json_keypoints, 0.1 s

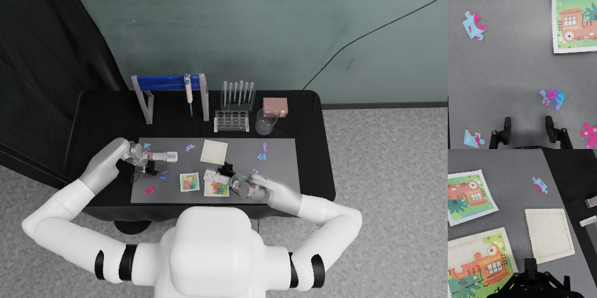R 376 -8 63, 52 49 -70, 85 -27 45, 0. L 390 281 47, 16 -17 -97, -98 -12 -14, 51. Camera 19 -30 1186, 38 1 -93, 4 -100 1
{"right": {"points": [313.0, -66.8, 147.0, 367.3, -5.3, 58.8, 384.3, -10.7, 67.8]}, "left": {"points": [370.3, 301.0, 163.5, 355.0, 277.0, 41.7, 424.3, 285.1, 51.8]}}

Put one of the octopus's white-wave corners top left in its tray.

{"right": {"points": [317.4, -84.1, 124.6, 381.4, -12.3, 52.1, 396.9, -24.1, 56.9]}, "left": {"points": [436.4, 318.2, 173.7, 407.0, 314.9, 52.2, 477.5, 310.5, 55.8]}}
